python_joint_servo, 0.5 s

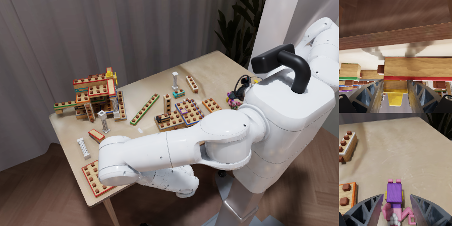R joints 15 -28 -70 -127 105 -39 -60, 385 -324 83, 74 -26 -62, -33 -94 0, 37. L joints 19 -31 60 -121 123 39 -61, 314 179 44, 85 -23 -48, 26 96 -1, 31. Camera -238 542 957, 57 -40 -71, -58 -82 0
right.servo_j([0.263, -0.490, -1.222, -2.224, 1.829, -0.673, -1.052])
right.gripper.move(0.037)
left.servo_j([0.331, -0.544, 1.054, -2.118, 2.142, 0.679, -1.068])
left.gripper.move(0.031)

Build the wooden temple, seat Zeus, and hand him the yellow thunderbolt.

left.servo_j([0.328, -0.534, 1.058, -2.122, 2.179, 0.688, -1.078])
left.gripper.move(0.000)
